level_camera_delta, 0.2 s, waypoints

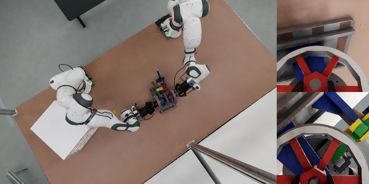R 143 1352 145, 83 16 53, -29 -69 67, 31. L 306 1346 221, -56 68 -47, 39 -28 -87, 31. Camera 1466, -1 98 18, 100 1 0

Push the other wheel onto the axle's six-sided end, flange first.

R516500508501496503469 L491500496500500501470
